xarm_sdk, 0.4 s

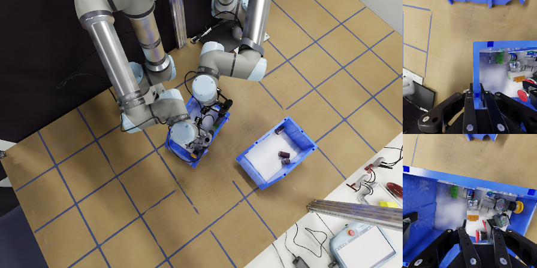R 389 -268 134, -16 29 -94, 48 -81 -33, 48. L 339 -136 190, -9 27 -96, 32 -91 -28, 17. Camera 617 -404 1048, -21 16 -96, 58 81 0
right.set_servo_cartesian([388.7, -267.8, 134.1, -160.7, -0.4, 30.4])
right.set_gripper_position(469)
left.set_servo_cartesian([338.8, -136.5, 189.9, -163.7, 0.1, 19.3])
left.set_gripper_position(162)

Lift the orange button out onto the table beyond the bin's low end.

right.set_servo_cartesian([378.9, -246.4, 92.4, -160.8, -0.6, 30.1])
right.set_gripper_position(467)
left.set_servo_cartesian([339.0, -136.6, 190.2, -163.6, 0.1, 19.3])
left.set_gripper_position(0)
